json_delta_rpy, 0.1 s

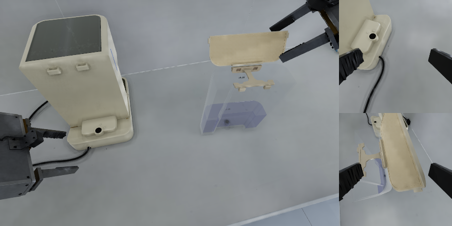R 668 -314 286, 7 67 -74, 99 -11 0, 96. L 467 187 131, 32 -53 -79, -85 -53 0, 96. Camera 298 -60 545, 56 0 -83, 0 -100 0

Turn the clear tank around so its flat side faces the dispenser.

{"right": {"position": {"x": -3.1, "y": 3.7, "z": -3.5}, "rotation": {"roll": -0.8, "pitch": 0.1, "yaw": 0.7}}}
